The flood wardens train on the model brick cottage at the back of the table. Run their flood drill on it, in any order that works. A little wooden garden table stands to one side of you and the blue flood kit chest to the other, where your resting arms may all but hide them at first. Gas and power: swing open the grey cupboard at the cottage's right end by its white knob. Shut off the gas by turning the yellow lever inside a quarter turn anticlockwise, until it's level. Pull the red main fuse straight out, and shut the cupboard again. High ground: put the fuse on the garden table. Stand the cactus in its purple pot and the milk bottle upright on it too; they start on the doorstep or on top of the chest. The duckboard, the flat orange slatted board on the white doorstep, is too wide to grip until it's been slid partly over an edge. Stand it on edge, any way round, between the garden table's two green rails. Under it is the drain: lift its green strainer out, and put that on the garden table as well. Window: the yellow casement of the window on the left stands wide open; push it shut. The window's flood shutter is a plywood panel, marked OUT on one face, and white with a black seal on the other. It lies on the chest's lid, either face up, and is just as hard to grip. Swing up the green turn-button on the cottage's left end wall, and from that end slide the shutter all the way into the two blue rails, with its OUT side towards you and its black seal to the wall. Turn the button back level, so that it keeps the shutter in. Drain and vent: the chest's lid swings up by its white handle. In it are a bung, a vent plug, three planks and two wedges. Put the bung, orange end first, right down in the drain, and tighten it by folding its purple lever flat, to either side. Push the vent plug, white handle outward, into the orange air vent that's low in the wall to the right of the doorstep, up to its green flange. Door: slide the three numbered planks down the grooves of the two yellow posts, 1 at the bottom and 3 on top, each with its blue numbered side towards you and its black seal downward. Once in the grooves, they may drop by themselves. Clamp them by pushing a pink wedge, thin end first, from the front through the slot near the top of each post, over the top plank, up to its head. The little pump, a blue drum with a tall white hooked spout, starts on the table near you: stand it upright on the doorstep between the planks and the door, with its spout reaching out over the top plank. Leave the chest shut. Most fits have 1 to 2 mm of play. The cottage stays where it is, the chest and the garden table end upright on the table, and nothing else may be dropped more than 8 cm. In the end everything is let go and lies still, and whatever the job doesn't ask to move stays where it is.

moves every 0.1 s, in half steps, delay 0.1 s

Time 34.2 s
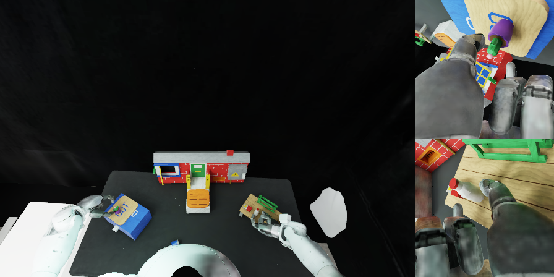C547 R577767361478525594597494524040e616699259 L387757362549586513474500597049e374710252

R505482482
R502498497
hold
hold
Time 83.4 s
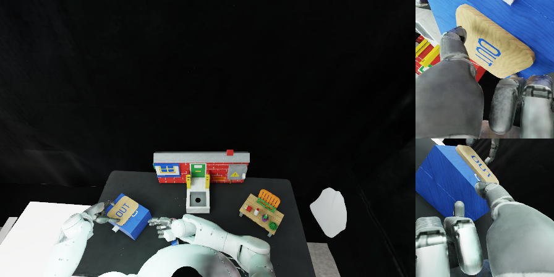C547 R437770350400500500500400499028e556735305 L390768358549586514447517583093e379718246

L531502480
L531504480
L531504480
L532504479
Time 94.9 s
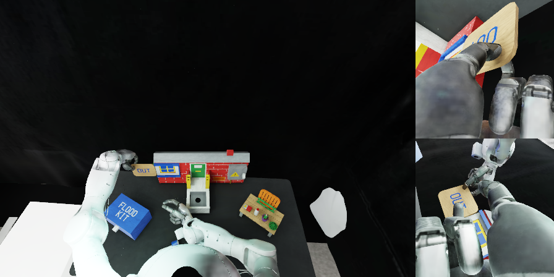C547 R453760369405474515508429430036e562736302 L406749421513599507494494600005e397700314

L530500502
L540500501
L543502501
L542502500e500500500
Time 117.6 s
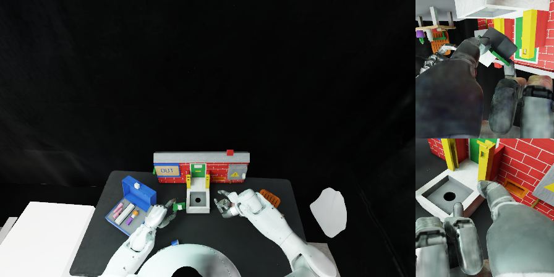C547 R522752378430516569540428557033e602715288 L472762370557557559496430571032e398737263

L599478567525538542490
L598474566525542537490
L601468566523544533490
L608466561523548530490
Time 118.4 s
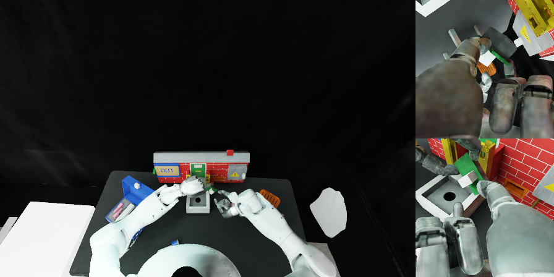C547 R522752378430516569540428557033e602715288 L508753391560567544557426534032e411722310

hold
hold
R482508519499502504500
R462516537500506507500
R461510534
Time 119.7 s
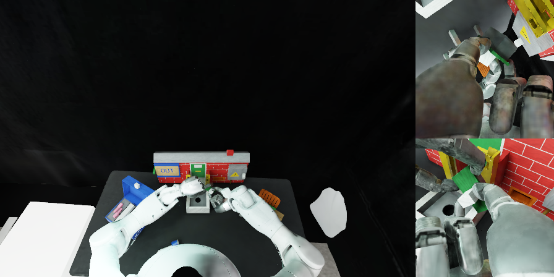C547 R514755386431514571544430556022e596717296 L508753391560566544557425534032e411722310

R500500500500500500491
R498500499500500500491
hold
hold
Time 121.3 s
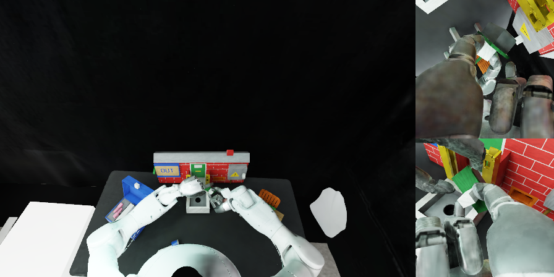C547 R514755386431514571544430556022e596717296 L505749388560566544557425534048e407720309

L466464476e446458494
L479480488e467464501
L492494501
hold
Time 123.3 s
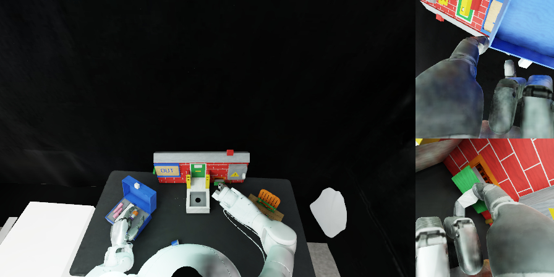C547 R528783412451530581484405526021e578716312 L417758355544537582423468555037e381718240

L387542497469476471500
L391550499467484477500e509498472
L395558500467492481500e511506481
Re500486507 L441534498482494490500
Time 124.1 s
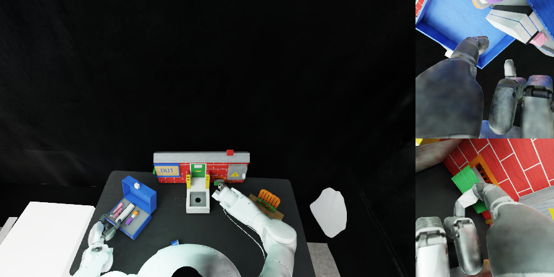C547 R528783412451530581484405526021e578715313 L391770354541550576412498548037e381715234

hold
hold
hold
hold
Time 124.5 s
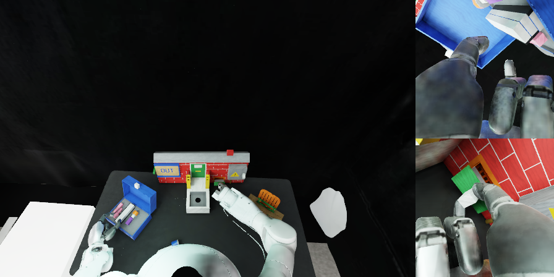C547 R528784412451531581484405526021e578715313 L391770354541550577412498548037e381715234

R500500503
R501500506503500502490
R500500507
R501500506503498500490
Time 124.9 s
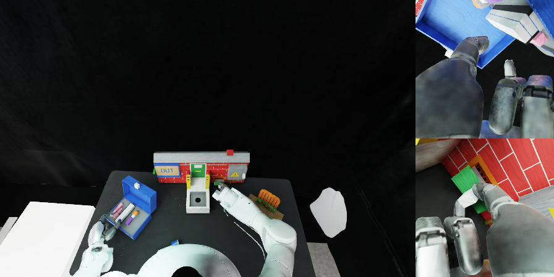C547 R529784413451529582485404525021e578715313 L391770354541550577412498548037e381715234

R499500504
R500500507
R499500509e495486511
R499500504e496486509
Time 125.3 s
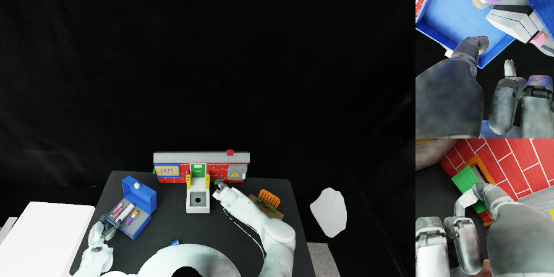C547 R528784414450528582485404524021e577714314 L391770354541550577412498548037e381715234

R501498506
R500500507
R498500506
R499500504502500501490
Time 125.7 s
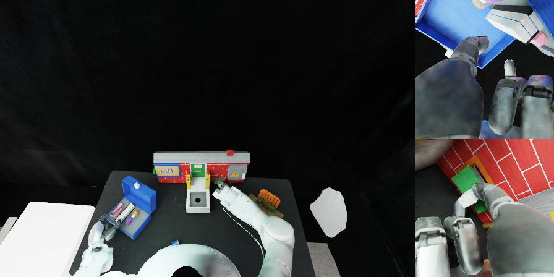C547 R528784415450528582485404524021e576713315 L391770354541550577412498548037e381715234

R500500507
R500500507
R500500507
R500500507e493488510
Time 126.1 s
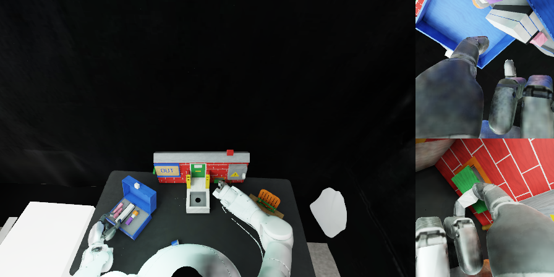C547 R528784417450527582485404523021e575712316 L391770354541550577412498548037e381715234

R500500507e493486510
R500500507
R498500506503500500490
R499500504
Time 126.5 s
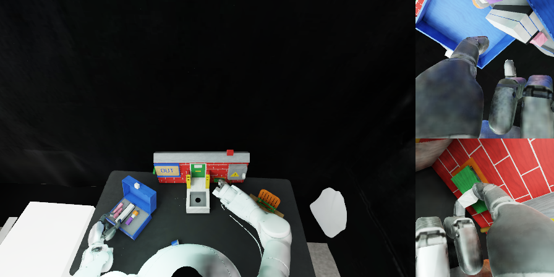C547 R528784418450527582485404522021e573711317 L391770354541550577412498548037e381715234

R501500506
R500500507
R500500507
R500500507
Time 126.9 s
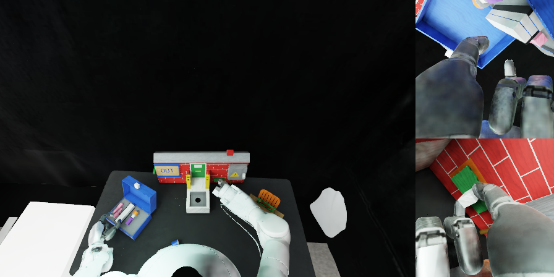C547 R528784419450526582485404522021e572711317 L391770354541550577412498548037e381715234

R499500504
hold
hold
hold
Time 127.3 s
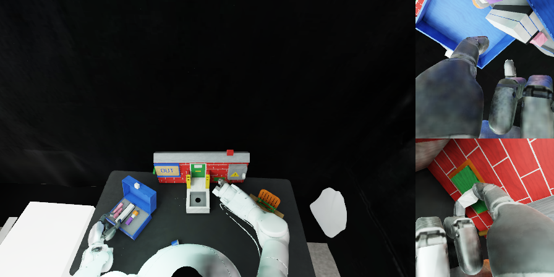C547 R528784420450526582485404522021e571711317 L391770354541550577412498548037e381715234

R500500500500500500514
R500500500500500500510
R500500500500500500505
hold
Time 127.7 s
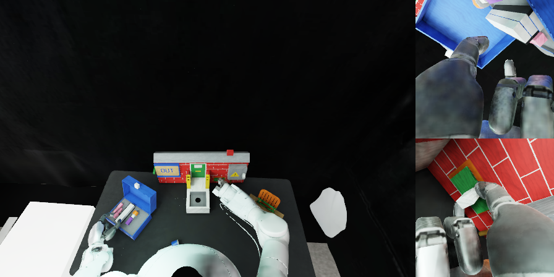C547 R528784420450527582485404522027e572711317 L391770354541550577412498548037e381715234

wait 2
R504502481503494492500
R509502462505488482500
R508504471507480469500
R499504484511474459500
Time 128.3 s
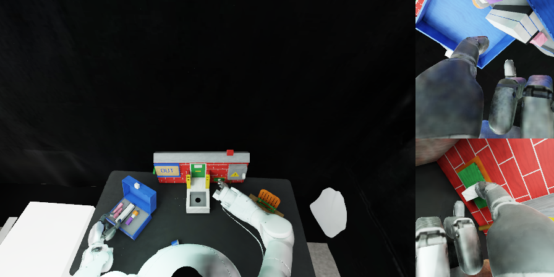C547 R529784414446531578469406516027e576710316 L391770354541550577412498548037e381715234

R496500492506486477500
hold
hold
hold
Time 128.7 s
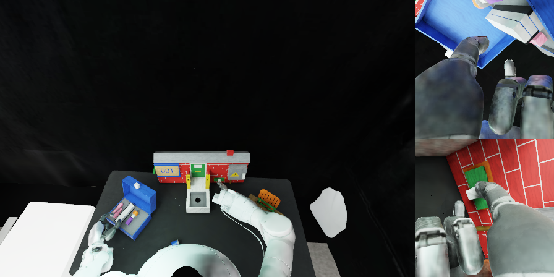C547 R528784414444534576459409511028e576708317 L391770354541550577412498548037e381715234

R501502498500500500471
R501502498500500500471
hold
hold
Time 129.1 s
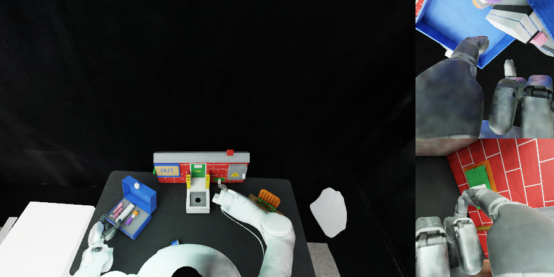C547 R529784413444534576459409511000e575708317 L391770354541550577412498548037e381715234

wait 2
R501500513
R500500524
R498498520
R498498513
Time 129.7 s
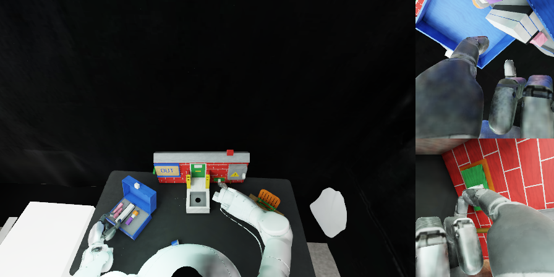C547 R529784417444534576459409511000e573708318 L391770354541550577412498548037e381715234

R498500506
hold
hold
hold
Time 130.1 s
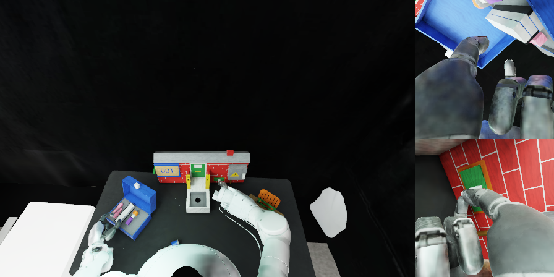C547 R529784418444534576459409511000e572708319 L391770354541550577412498548037e381715234

R499500502
R500500503
hold
hold
hold
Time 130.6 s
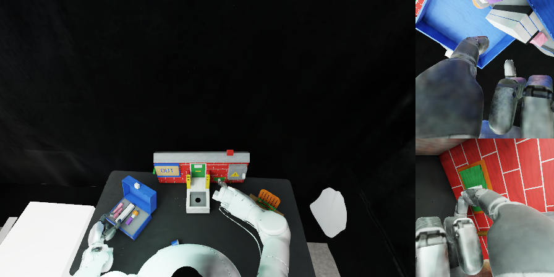C547 R529784418444534576459409511000e572708319 L391770354541550577412498548037e381715234

hold
R499500502
R500500503
hold
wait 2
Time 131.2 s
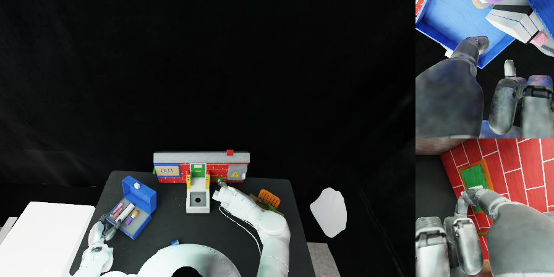C547 R529785418444535576459409511000e572708319 L391770354541550577412498548037e381715234

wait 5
R500496503
R500496503
R500494503
R500494503
R500496503
R500496503
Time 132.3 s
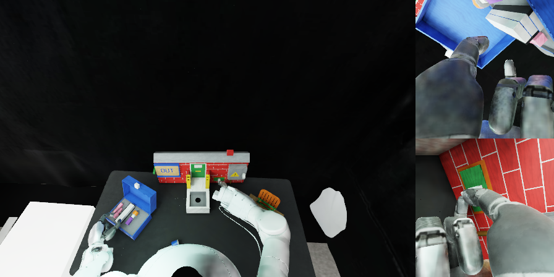C547 R529784418444535576459409511000e572708319 L391770354541550577412498548037e382717235

R500498503
R499498502
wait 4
L503520510
L508542520
R500496503 L510538521
L509532519500498500500
L506518509
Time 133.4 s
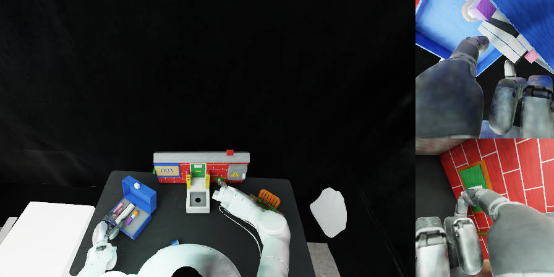C547 R529784418444535576459409511000e572708319 L393779358540550577412498547037e384722238

L500502503e510510497
L500500500e508506496
hold
hold
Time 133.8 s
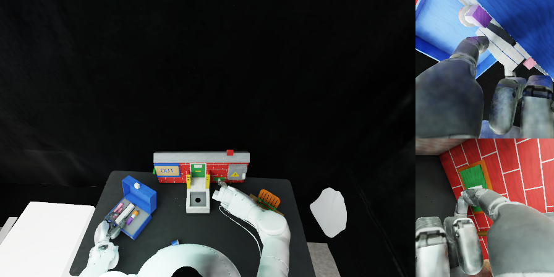C547 R529784418444535576459409511000e572708319 L393779359540550577412498547037e386724239

hold
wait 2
L500500500500500500481
L500500500500500500481
L500500500500500500492
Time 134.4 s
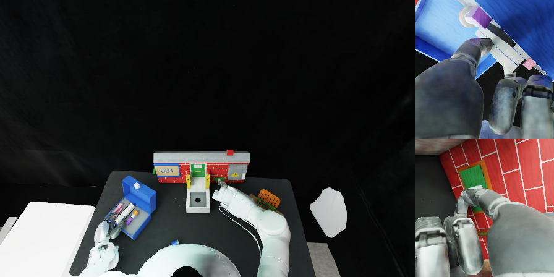C547 R529784418444535576459409511000e572708319 L393779359540550577412498547028e385723239

L500500500500500500492
L500500500500500500492
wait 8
R498496474503498500524 L500472500
R499494446503498500524 L500442500498502499490
R493474434510476500514 L529448476489516480490
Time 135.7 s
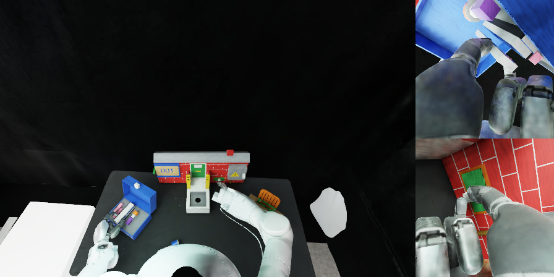C547 R528783412443534575459409509020e578706316 L393773359541550577412499547028e383719237

R479446432523450499500 L560464452480528462490
R480438437527446497500 L583472451475530456490
R477440442528446495500 L597476456472530453490
R475440446529446493500 L606482474471522455490
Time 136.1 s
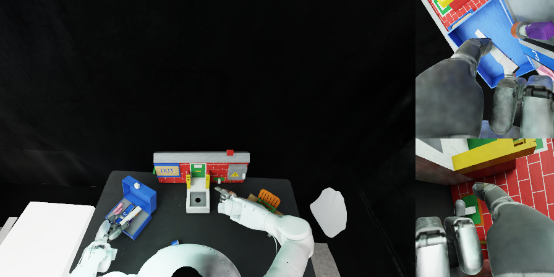C547 R522770398417522551460412474021e591699310 L410766349572543555431536562028e380712233

R473442447529448493500 L616488491467514457490e503518517
R470444452530448492500 L621492509465508459490e506538536
R469446454531448487500 L618494524466504461490
R465450456532450486500 L613490540467500457490
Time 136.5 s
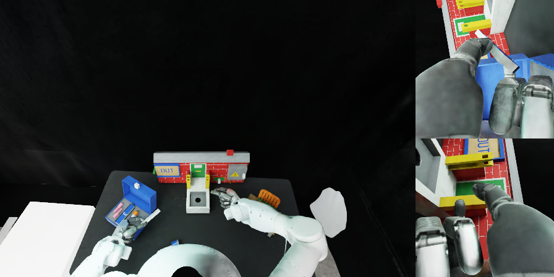C547 R515758387404521518472425439021e596691308 L436765349587530539452572551028e381717240

R464454460534452487500 L611486551467498453490
R462458464535452485500 L600472563478502448490e534562580
R461462465536452484500 L590460573489502443490e539554581
R459466469537454482500 L549474544495502469490
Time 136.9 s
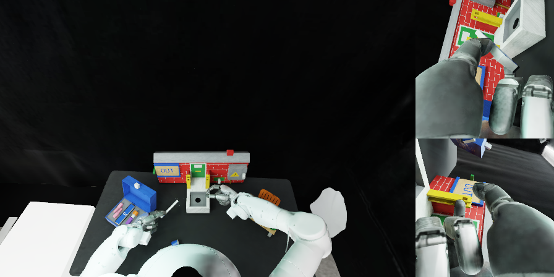C547 R506748379406531488493448415021e595684309 L458760363593500536486593535028e386728253

R457470470537454482500 L512492511500502493490
R457476475538456480500 Le478478514
R456482479540460477500 Le470470518
R455486481542462475500
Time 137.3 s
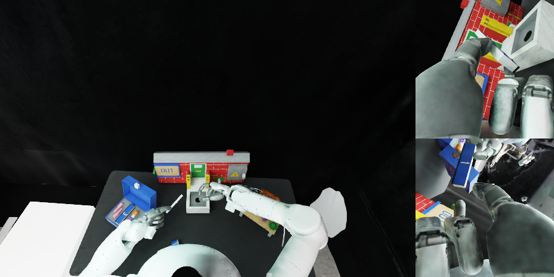C547 R497743373420553471518475405021e589677314 L460759364594497535490593535028e387729259

R454490482543462477500
R451496486544464475500 Le477474516
R449500489544466475500 Le471468521
R450504492546468476500 L497500500
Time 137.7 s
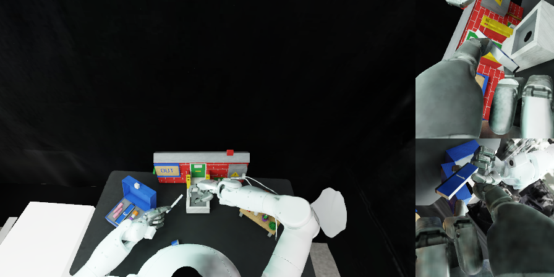C547 R486741369441576473543502410021e580670318 L460759364594497535490593535028e384727261

R451508493549470476500e454476517
R451510493552472478500e452478516
R449512496553472481500 Le480474518
R448516498551474482500 Le479472520
